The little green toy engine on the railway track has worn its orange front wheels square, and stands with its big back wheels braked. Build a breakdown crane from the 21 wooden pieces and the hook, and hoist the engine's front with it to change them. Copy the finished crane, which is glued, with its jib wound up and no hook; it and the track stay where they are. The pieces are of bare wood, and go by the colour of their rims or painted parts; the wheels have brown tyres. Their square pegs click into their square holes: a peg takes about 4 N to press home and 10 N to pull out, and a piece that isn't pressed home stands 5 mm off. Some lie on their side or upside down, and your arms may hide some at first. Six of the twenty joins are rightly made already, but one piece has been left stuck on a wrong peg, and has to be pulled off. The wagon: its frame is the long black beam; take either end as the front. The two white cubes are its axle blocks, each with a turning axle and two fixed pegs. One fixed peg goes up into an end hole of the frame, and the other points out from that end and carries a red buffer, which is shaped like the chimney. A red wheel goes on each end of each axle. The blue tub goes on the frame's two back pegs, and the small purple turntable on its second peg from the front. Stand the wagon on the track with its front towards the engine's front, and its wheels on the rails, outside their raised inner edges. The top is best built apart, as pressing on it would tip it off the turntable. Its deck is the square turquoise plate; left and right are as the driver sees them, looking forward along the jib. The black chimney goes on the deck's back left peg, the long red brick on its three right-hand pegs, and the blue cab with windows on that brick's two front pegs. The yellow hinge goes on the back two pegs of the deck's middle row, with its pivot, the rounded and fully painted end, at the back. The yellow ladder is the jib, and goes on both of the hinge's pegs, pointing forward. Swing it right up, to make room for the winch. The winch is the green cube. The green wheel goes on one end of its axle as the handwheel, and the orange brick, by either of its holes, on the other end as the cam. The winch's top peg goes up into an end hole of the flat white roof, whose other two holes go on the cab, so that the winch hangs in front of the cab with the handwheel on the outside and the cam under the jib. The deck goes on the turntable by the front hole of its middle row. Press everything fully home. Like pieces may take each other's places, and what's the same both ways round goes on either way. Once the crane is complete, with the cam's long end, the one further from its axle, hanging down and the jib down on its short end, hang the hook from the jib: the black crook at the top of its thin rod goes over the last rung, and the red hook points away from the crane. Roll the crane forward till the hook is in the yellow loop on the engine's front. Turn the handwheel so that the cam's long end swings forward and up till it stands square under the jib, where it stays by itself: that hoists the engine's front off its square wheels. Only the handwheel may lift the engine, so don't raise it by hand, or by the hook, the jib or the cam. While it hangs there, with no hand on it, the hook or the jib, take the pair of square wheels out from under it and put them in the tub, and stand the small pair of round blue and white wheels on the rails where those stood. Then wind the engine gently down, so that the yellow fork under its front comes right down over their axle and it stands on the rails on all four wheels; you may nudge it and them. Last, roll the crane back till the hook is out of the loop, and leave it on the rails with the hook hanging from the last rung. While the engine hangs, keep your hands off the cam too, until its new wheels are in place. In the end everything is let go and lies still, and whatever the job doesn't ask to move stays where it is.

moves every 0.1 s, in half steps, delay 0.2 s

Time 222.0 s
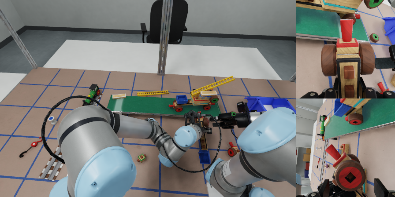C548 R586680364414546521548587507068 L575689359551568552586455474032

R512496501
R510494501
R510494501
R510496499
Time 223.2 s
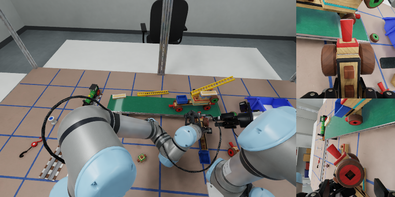C548 R588679364414546521548587507068 L575689359551569552586456474032

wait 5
L500502498498502504490
L499506490497508512490
L494510478494516525490
L489508465491526535490
L481508447486534545490
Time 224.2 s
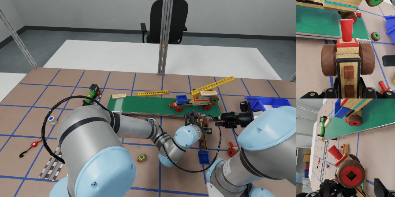C548 R589679364414546522548587507068 L574690358550570551586457473032

L472508434483540552490
L461504425481544554490
L455500424481544552490
L455494428482540546490
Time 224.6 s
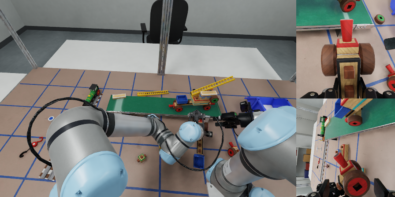C548 R589679364414546522548587507068 L572692353543581541589471464032

L463492443485530535490
L474492460490520523490
L486492477495512512490
L493494489497506506490
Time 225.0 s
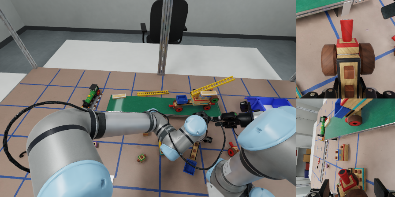C548 R589679364414546522548587507068 L567692345531591528586485452032

L497494494
L500496498
L502496498
L502496500
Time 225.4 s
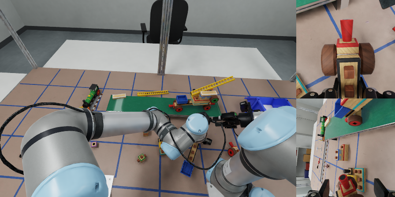C548 R589679364414546522548587507068 L566692343528593525585488449032

hold
L497512492499506506490
L487552469488522521490
L470596438476542542490
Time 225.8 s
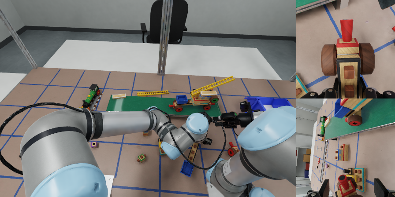C548 R589679364414546522548587507068 L566692342528593525585488448032

L452632410463558558490
L440640395455566562490
L443620405459558554490
L455584430469542539490
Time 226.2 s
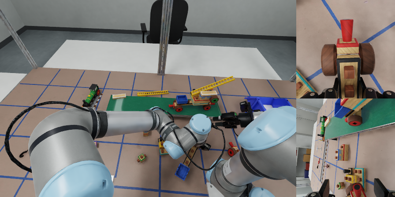C548 R589679364414546522548587507068 L563700337518597514578495437032

L470552455480526524490
L484528475489514513490
L491516487495506507490
L495510494
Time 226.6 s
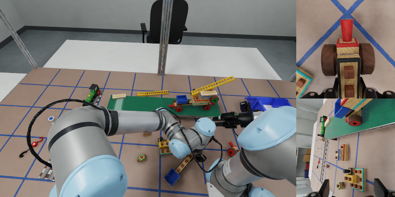C548 R589679364414546522548587507068 L557711327501600498565498424032

L498506496
L498504498
hold
hold
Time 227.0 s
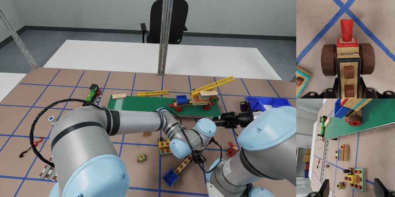C548 R589679364414546522548587507068 L557713326499600497563498422032

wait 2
L500512502
L500524502
L500526500
L498528500
L498526500
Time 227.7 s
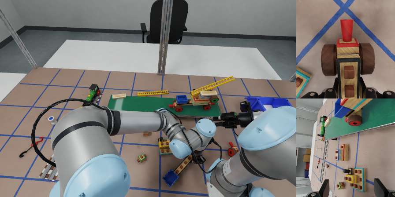C548 R589679364414546522548587507068 L557714326499600497563498423032

L498520500
L498518500
L500512500
L500510500
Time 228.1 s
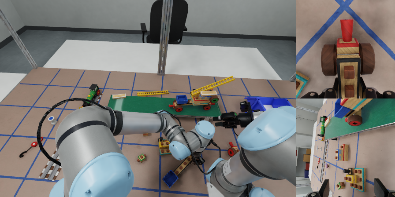C548 R589679364414546522548587507068 L557717326499600497563498423032

L500506500500500500514
L498504500500500500508
L498504500500500500508
L498502500500500500508
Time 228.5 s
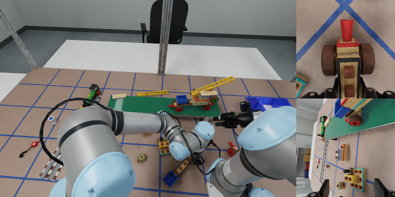C548 R589679364414546522548587507068 L557718326499600497563498423032

L498502500500500500509
hold
hold
hold
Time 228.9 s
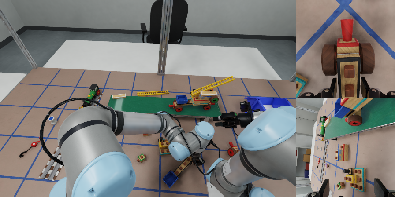C548 R589679364414546522548587507068 L557718326499600497563498423040

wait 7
L500498500
L500496500
L500484500
L502472502
L502468502
L504460504
L502456504
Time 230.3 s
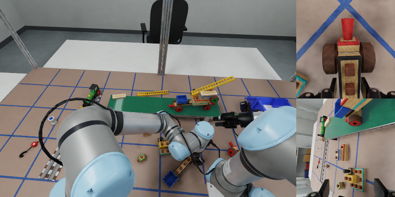C548 R589679364414546522548587507068 L556717326498600496563498423040

L502460502
L502456502500500500531
L502454502500500500531
L502458502500500500531
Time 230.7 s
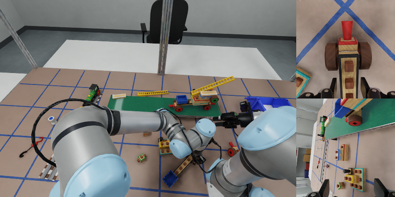C548 R589679364414546522548587507068 L557713326498600496563498423040

L502468502500500500531
L502478502500500500522
L502486502500500500508
L502492502
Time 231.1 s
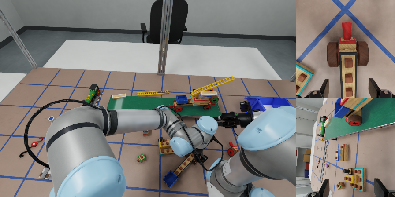C548 R589679364414546522548587507068 L557709326498600496563498423068

L502494502
L502494502
L502496502
hold
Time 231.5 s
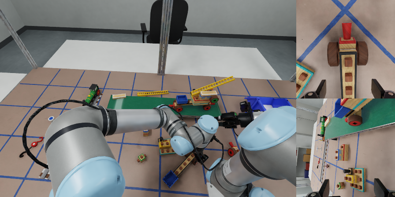C548 R589679364414546522548587507068 L557708326498600496563498423071

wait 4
R502502500
R506506497506496497500
R514512497511492493500
R524520494519484490500
R534528493527478486500
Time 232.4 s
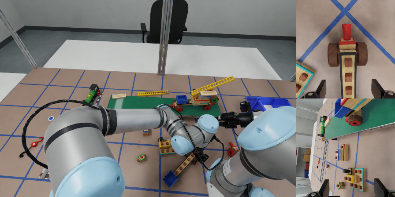C548 R589679364414546521548587508068 L557707327498600496563498423071

R545536492535472483500
R555544489540464480500
R563552486546458478500
R571558484552452475500
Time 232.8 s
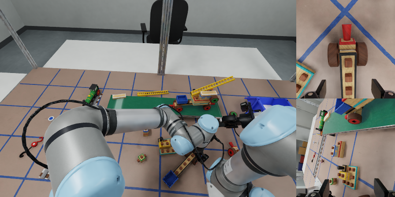C548 R592682363415548519552583520068 L557707327498600496563498423071

R578564479556448475500
R584568476560442474500
R588572474560438474500
R592574472562434476500
